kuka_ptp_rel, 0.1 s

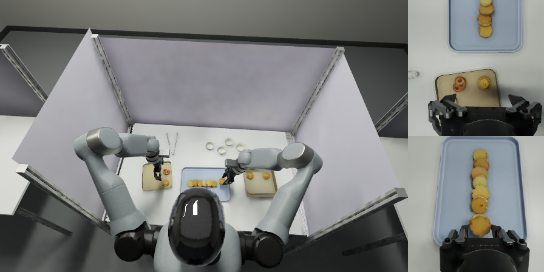R joints -141 -65 60 93 67 -8 -26, 439 -109 56, -1 35 -94, 100 5 0, 42. L joints 120 62 -40 -100 -71 14 32, 437 251 128, 0 -9 -100, -100 -4 0, 101. Camera -142 -19 1387, 56 3 -83, 6 -100 1

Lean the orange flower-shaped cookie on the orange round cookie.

R: PTP_REL {A1 -0.82, A2 -0.68, A3 0.45, A4 -0.37, A5 0.45, A6 -0.30, A7 0.73}
R: GRIP(39.3)
L: GRIP(101.8)
